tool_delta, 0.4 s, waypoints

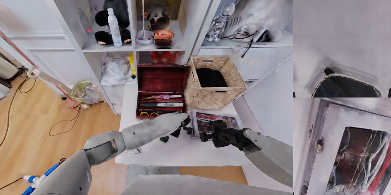R 362 627 166, 2 94 34, -14 -33 93, 80. L 182 776 225, -4 100 1, -39 0 -92, 74. Base. Head 0 58. Camera 804, 0 85 53, 100 0 0

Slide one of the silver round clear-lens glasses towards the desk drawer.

R500500500500500500499 L488506438511499503494 B500500500
